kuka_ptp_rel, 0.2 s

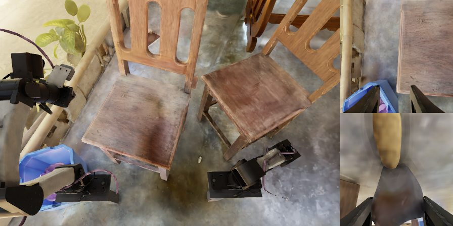R joints -65 210 118 -22 -19 39, 139 -470 52, 14 49 -86, -95 30 2, 49. L joints 3 65 76 -69 5 21, 267 311 780, 53 -5 -85, -30 -95 -12, 30. Camera -134 -44 1367, 47 -1 -88, -2 -100 0

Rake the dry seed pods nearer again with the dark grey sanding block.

R: PTP_REL {A1 0.10, A2 0.07, A3 0.13, A4 -0.03, A5 -0.30, A6 0.27}
R: GRIP(6.6)
L: GRIP(29.9)
